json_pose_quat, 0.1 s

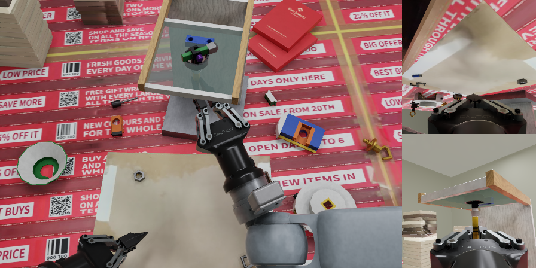R 575 -18 256, 91 31 27, 33 -94 -3, 11. L 387 100 61, 49 -73 -48, 82 57 -2, 0. Camera 126 24 840, 51 -6 -86, -11 -99 0
{"right": {"position": [0.575, -0.018, 0.256], "rotation": [0.142, -0.598, -0.089, -0.784], "gripper": 0.011}, "left": {"position": [0.387, 0.100, 0.061], "rotation": [0.447, 0.395, 0.765, -0.244], "gripper": 0.000}}

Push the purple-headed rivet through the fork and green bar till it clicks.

{"right": {"position": [0.575, -0.018, 0.257], "rotation": [0.140, -0.598, -0.092, -0.784], "gripper": 0.024}, "left": {"rotation": [0.446, 0.395, 0.765, -0.244]}}
